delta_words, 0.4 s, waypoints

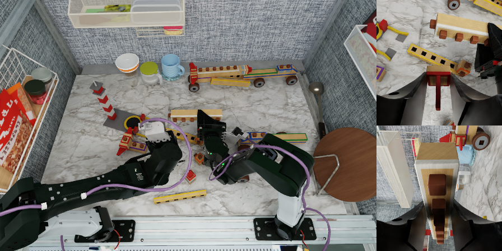R 36 709 494, 4 -2 100, 3 100 2, 32. L -77 687 384, 4 28 96, 97 -25 3, 31. Camera 859, -2 84 54, 100 2 0

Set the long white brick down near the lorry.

R up 1 tipleft 1 close 32 L left 30 down 5 away 5 tipnear 8 cw 6 tipleft 24 close 31
